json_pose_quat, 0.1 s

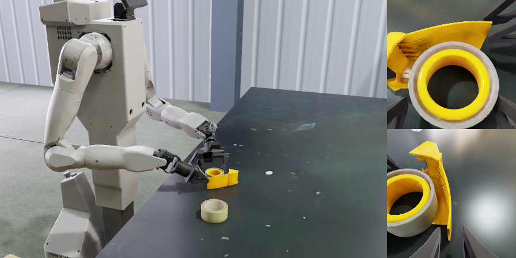R 489 -85 48, 74 43 -52, 49 -87 -1, 23. L 496 23 38, 34 -68 -65, -89 -46 1, 89. Camera 982 -1669 885, -31 89 -34, 94 33 0
{"right": {"position": [0.489, -0.085, 0.048], "rotation": [0.129, -0.843, -0.220, -0.474], "gripper": 0.023}, "left": {"position": [0.496, 0.023, 0.038], "rotation": [0.221, 0.776, -0.471, 0.356], "gripper": 0.089}}

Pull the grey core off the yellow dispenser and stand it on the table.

{"right": {"position": [0.500, -0.079, 0.043], "rotation": [0.129, -0.843, -0.216, -0.476], "gripper": 0.024}, "left": {"position": [0.503, 0.005, 0.035], "rotation": [0.224, 0.773, -0.470, 0.362]}}
